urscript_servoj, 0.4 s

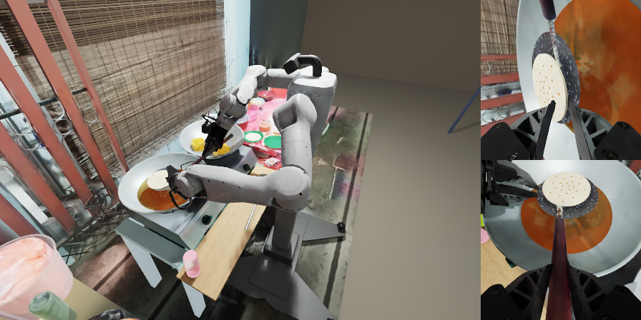R joints -3 -94 -4 -94 134 29 -62, 355 265 502, 37 43 -82, 73 -68 -3, 20. L joints 134 -26 -122 -101 25 -20 -25, 433 430 444, 77 -24 -59, -56 18 -81, 22. Camera -119 907 1103, 33 -71 -62, -91 -42 0
servoj([-0.0533, -1.6474, -0.0681, -1.6381, 2.3350, 0.5105, -1.0742]) # right
rq_move(194) # right
servoj([2.3322, -0.4594, -2.1334, -1.7671, 0.4345, -0.3575, -0.4442]) # left
rq_move(188) # left

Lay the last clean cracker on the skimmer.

rq_move(255) # right
servoj([2.3976, -0.5220, -2.2707, -1.8250, 0.4183, -0.3972, -0.5247]) # left
rq_move(187) # left
